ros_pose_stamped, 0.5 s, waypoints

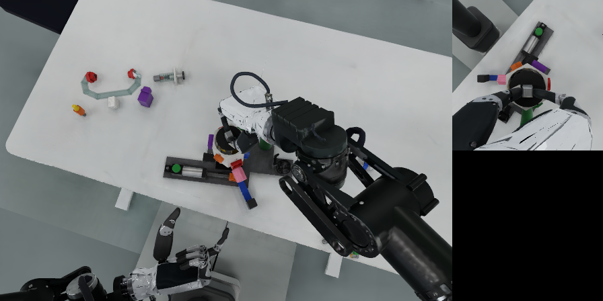R 415 53 202, -23 22 -95, 69 72 -1, 12, tips -1 109 195, -2 156 203, -11 117 143, -31 122 144, -48 129 144. L 246 41 166, 98 -6 19, 1 -95 -32, 90, tips 25 76 196, 26 189 207, 31 119 145, 50 121 142, 66 128 140. Camera 241 -21 760, 25 12 -96, 36 -93 -2
right_pose: {position: {x: 0.4147, y: 0.0532, z: 0.2016}, orientation: {x: -0.369, y: -0.915, z: -0.057, w: 0.151}}
right_gripper: {position: 0.0121}
right_thumb: {thumb_x: -0.0006, thumb_y: 0.1094, thumb_z: 0.1954}
right_index: {index_x: -0.0017, index_y: 0.1559, index_z: 0.2028}
right_middle: {middle_x: -0.0110, middle_y: 0.1171, middle_z: 0.1432}
right_ring: {ring_x: -0.0305, ring_y: 0.1218, ring_z: 0.1442}
right_little: {little_x: -0.0480, little_y: 0.1294, little_z: 0.1444}
left_pose: {position: {x: 0.2456, y: 0.0406, z: 0.1656}, orientation: {x: -0.627, y: 0.122, z: -0.763, w: 0.104}}
left_gripper: {position: 0.0899}
left_thumb: {thumb_x: 0.0249, thumb_y: 0.0760, thumb_z: 0.1961}
left_index: {index_x: 0.0261, index_y: 0.1886, index_z: 0.2071}
left_middle: {middle_x: 0.0312, middle_y: 0.1190, middle_z: 0.1455}
left_ring: {ring_x: 0.0495, ring_y: 0.1212, ring_z: 0.1422}
left_little: {little_x: 0.0662, little_y: 0.1282, little_z: 0.1397}

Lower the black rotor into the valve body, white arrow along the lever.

right_pose: {position: {x: 0.4147, y: 0.0527, z: 0.1872}, orientation: {x: -0.369, y: -0.915, z: -0.057, w: 0.152}}
right_gripper: {position: 0.0000}
right_thumb: {thumb_x: -0.0006, thumb_y: 0.1091, thumb_z: 0.1954}
right_index: {index_x: -0.0017, index_y: 0.1560, index_z: 0.2028}
left_pose: {position: {x: 0.2458, y: 0.0406, z: 0.1654}, orientation: {x: -0.626, y: 0.122, z: -0.763, w: 0.104}}
left_gripper: {position: 0.0950}
left_thumb: {thumb_x: 0.0249, thumb_y: 0.0766, thumb_z: 0.1962}
left_index: {index_x: 0.0262, index_y: 0.1880, index_z: 0.2073}
left_ring: {ring_x: 0.0495, ring_y: 0.1212, ring_z: 0.1420}
